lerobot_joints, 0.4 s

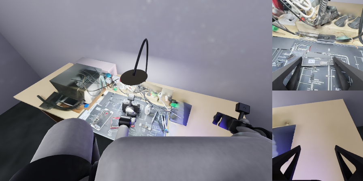R joints 47 21 56 -149 62 65 19, 313 -433 133, 61 -34 -71, -49 -87 -1, 89. L joints 31 6 -14 -119 -11 30 -2, 506 86 20, 84 -15 -52, -17 -98 -1, 80. Torso joints 654. Base. Camera 63 61 633, 69 0 -72, 0 -100 1
{"right_j1.pos": 46.7, "right_j2.pos": 21.4, "right_j3.pos": 56.4, "right_j4.pos": -149.2, "right_j5.pos": 61.7, "right_j6.pos": 64.9, "right_j7.pos": 19.2, "right_grip.pos": 99, "left_j1.pos": 30.8, "left_j2.pos": 5.6, "left_j3.pos": -13.6, "left_j4.pos": -118.6, "left_j5.pos": -11.2, "left_j6.pos": 29.9, "left_j7.pos": -2.0, "left_grip.pos": 88, "t1.pos": 654.1, "forward.pos": 0.0, "left.pos": 0.0, "turn_left.pos": 0.0}

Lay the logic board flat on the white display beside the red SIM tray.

{"right_j1.pos": 46.7, "right_j2.pos": 21.4, "right_j3.pos": 56.4, "right_j4.pos": -149.2, "right_j5.pos": 61.7, "right_j6.pos": 64.9, "right_j7.pos": 19.2, "right_grip.pos": 99, "left_j1.pos": 30.8, "left_j2.pos": 5.7, "left_j3.pos": -13.7, "left_j4.pos": -119.0, "left_j5.pos": -11.2, "left_j6.pos": 30.3, "left_j7.pos": -2.0, "left_grip.pos": 76, "t1.pos": 654.1, "forward.pos": 0.0, "left.pos": 0.0, "turn_left.pos": 0.0}
